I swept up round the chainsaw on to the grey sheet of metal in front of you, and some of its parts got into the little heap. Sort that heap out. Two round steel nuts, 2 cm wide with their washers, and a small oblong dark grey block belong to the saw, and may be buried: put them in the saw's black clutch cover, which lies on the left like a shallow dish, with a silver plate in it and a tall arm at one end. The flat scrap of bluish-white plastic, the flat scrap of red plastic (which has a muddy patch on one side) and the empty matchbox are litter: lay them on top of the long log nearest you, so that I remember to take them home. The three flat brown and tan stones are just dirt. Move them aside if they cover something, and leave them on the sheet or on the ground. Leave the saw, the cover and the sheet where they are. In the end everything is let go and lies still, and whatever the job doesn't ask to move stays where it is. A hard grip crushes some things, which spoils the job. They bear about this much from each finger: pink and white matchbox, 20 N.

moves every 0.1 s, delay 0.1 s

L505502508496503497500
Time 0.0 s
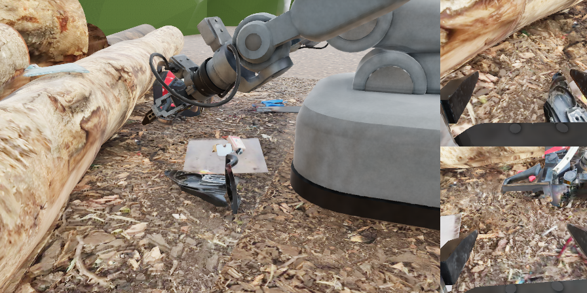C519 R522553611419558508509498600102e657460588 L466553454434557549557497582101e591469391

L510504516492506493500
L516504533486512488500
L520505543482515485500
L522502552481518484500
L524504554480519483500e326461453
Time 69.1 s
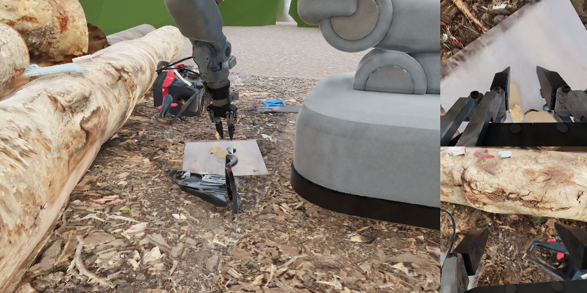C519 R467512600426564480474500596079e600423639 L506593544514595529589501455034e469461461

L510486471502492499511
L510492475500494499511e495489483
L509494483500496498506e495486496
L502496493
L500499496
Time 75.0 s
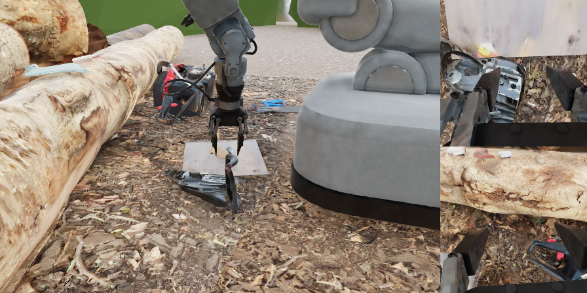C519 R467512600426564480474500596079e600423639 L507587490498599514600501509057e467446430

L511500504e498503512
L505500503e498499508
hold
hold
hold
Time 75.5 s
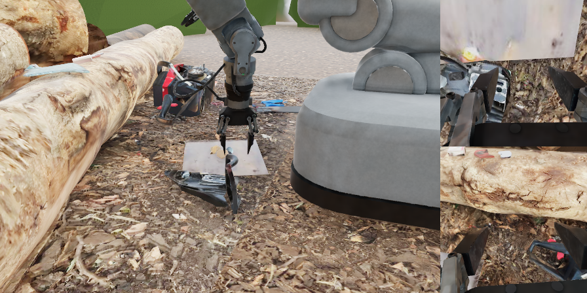C519 R467512600426564480474500596079e600423639 L510587491499599514600500508059e467449434

L502506497498499500473
L503512495497499500473
L505516495497500499460
L503517496497499500470
L502519498498499500481
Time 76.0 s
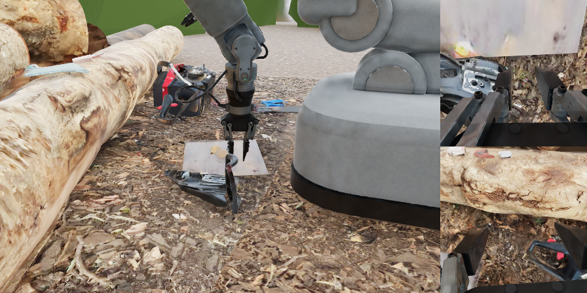C519 R467512600426564480474500596079e600423639 L511592489499599510600500509019e467452436

L502520499499500500495e501511514
L500519500e501510513
L500518499
L501516499
L501514501
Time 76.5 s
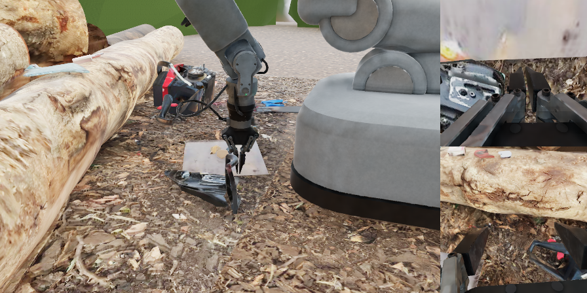C519 R467512600426564480474500596079e600423639 L512601488499600508600501510005e468457441

L500508505
L499503507
L499501509
L499501509
L500500509
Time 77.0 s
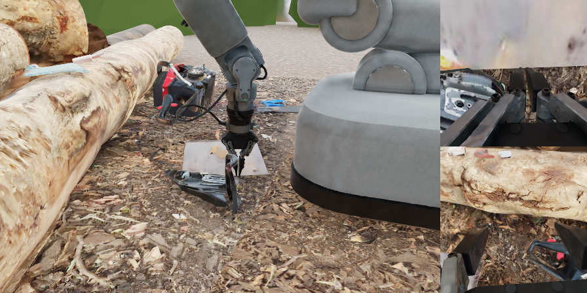C519 R467512600426564480474500596079e600423639 L511603491498600508600501510005e469460443

L500500509
L500498506
L500497503
L500493501501502499500
L500489500501504499500
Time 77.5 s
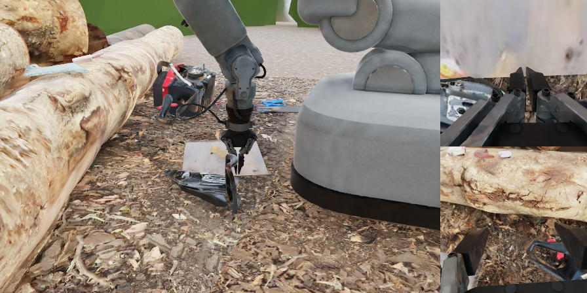C519 R467512600426564480474500596079e600423639 L511602493499600509600500509005e468459445

L499480501501510499500
L501473505502515499500
L498476515503518499505
L499483522504520498505e490472533
L494488538505526498518e493473548
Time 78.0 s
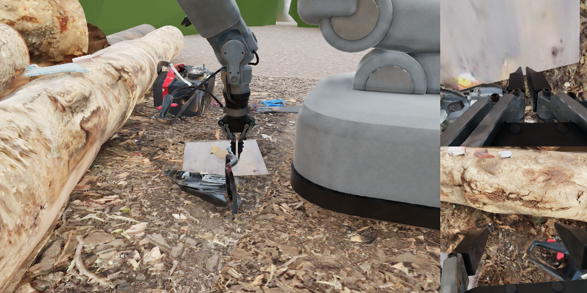C519 R467512600426564480474500596079e600423639 L511593498504599512599498486007e465449449

L490491549505532499516
L486492555505532500524
L486493556505532499516
L487494548505527499518e504494526
L486496541504522500511e503501512
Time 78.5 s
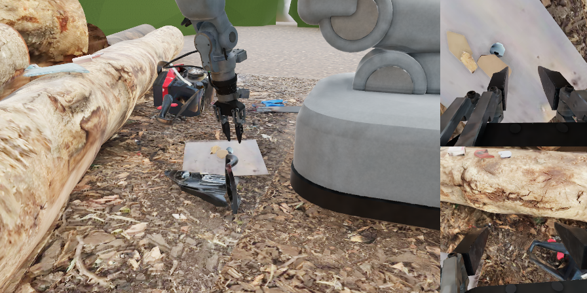C519 R467512600426564480474500596079e600423639 L509588525517597516572499431039e465438475

L493497529503513499510
L496497524502509500506
L497499510501505500500
L498500505e499506493
L499500499e498507490
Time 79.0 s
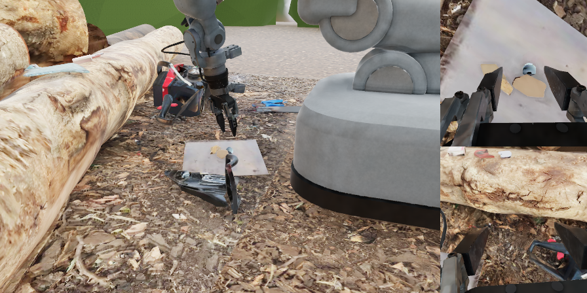C519 R467512600426564480474500596079e600423639 L506587533520597516560500420050e466438479

hold
hold
hold
hold
L503508495498503501485
L505516491497505503485
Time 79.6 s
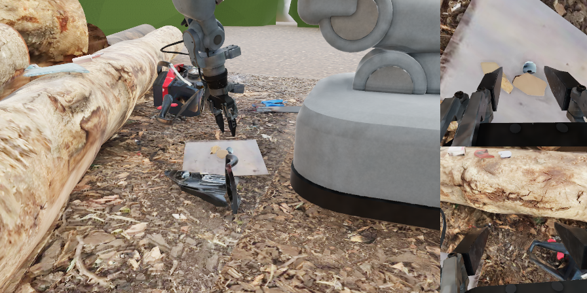C519 R467512600426564480474500596079e600423639 L507587533520597515560500420046e466441476

L504522491498504503486e503525494
L502523493499502501494e503530485
L501520498
L500515502
L499512501e503519488
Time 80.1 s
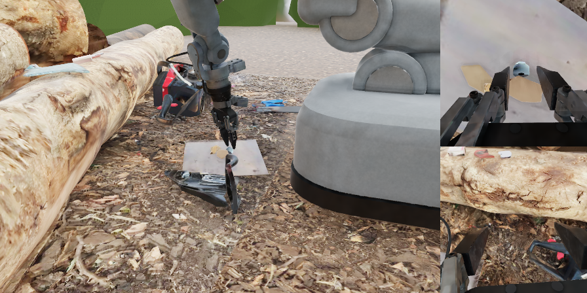C519 R467512600426564480474500596079e600423639 L508597530519597512557499418032e467449475

L500512500e503521484
L501507500500499500474
L500502502500499500474
L499500501500500500483e500506492
L499500500500500500487e500505492
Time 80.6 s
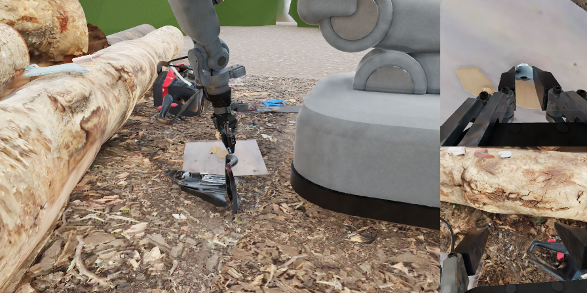C519 R467512600426564480474500596079e600423639 L508600530519598512556500417020e468455471

L500501500500499500487
L499500501500500500487
hold
L503497502
L508493505
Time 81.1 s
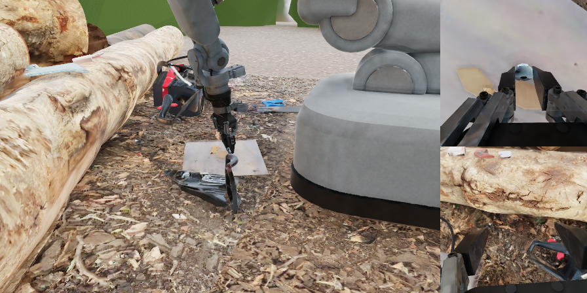C519 R467512600426564480474500596079e600423639 L508600530519598512556499417020e468456470

L508481506500499500490
L505471505501497500490e494490484
L497463495501489500490e490487463
L494460484501481499490
L489472474501474499490
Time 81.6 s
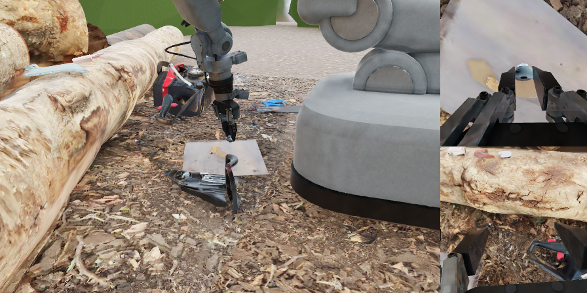C519 R467512600426564480474500596079e600423639 L508589529516598514566500425020e466452461

L486486466501470499490e501496441
L483497452501468499490e506494439
L478499444500469500490
L475500439499469499490
L477499442500469499490
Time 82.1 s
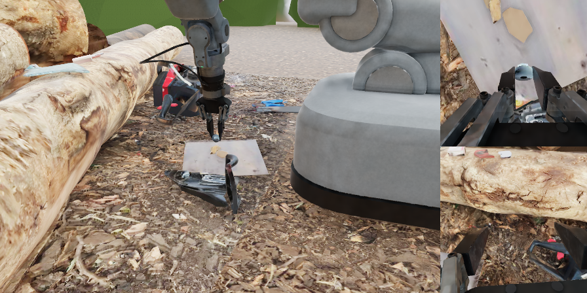C519 R467512600426564480474500596079e600423639 L495584503505598521597500477020e469447427

L476499447501468500490e520486449
L478500451501468500490e519485459
L481502458500477500490
L486505466500483500490
L492517479500491500490
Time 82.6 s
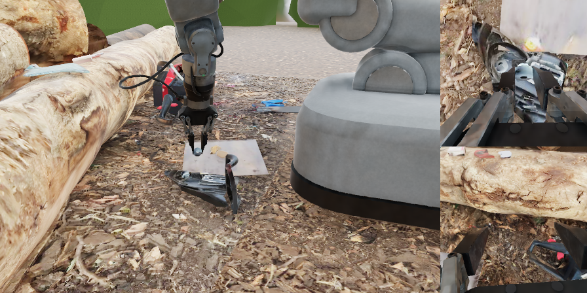C519 R467512600426564480474500596079e600423639 L485584482495597522598500521020e478444406

L495527488
L497528495e493512516
L499524497e493511516
L500518497
L501514497
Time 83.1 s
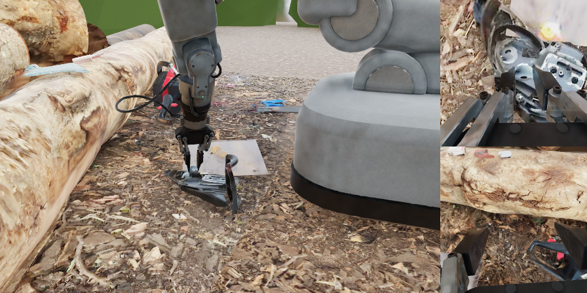C519 R467512600426564480474500596079e600423639 L483595478494597522596500527020e478448408

L501508499500500500514
L501503500500500500509
L501501500500500500507
hold
hold
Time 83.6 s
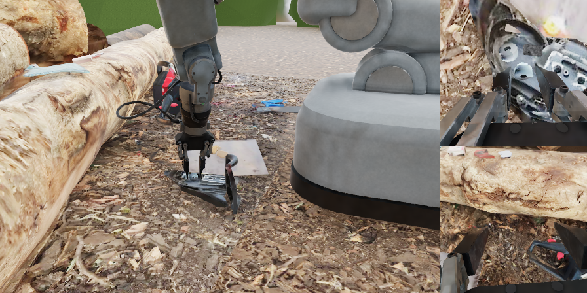C519 R467512600426564480474500596079e600423639 L483597478493597521596501527029e478449409

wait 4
L500488501
L500476501
L500459499500500500523
L502450496500500500523
L503448497501500500536
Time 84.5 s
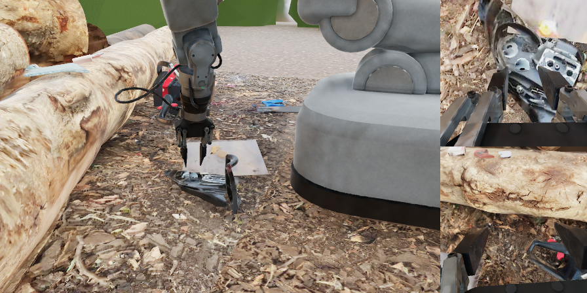C519 R467512600426564480474500596079e600423639 L483586477493598521596501527041e479443404

L504451498501500500524
L503464499501500499523e508472487
L503474500501501499512e503477494
L501487498500501500506
L502496499
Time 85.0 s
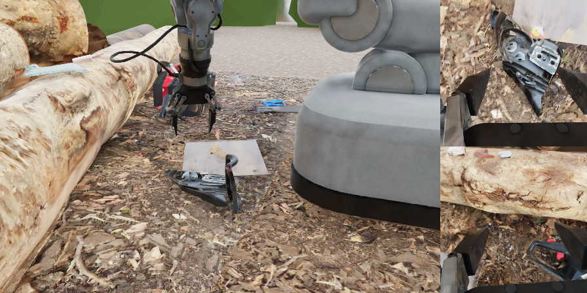C519 R467512600426564480474500596079e600423639 L483568475494597522597500526080e484430396

L502500499
hold
hold
hold
hold
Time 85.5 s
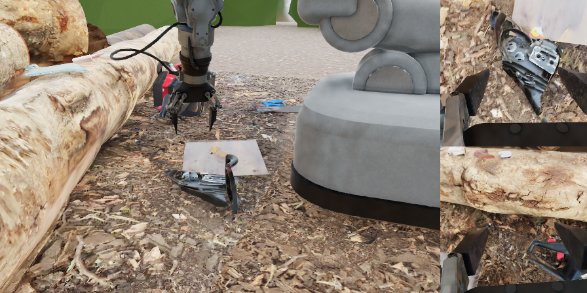C519 R467512600426564480474500596079e600423639 L484568475494597521597500526080e484430395

hold
hold
hold
hold
hold
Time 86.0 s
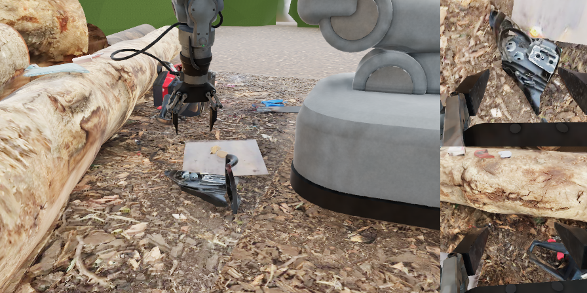C519 R467512600426564480474500596079e600423639 L484568475494597521597500526080e484430395

hold
hold
hold
hold
hold
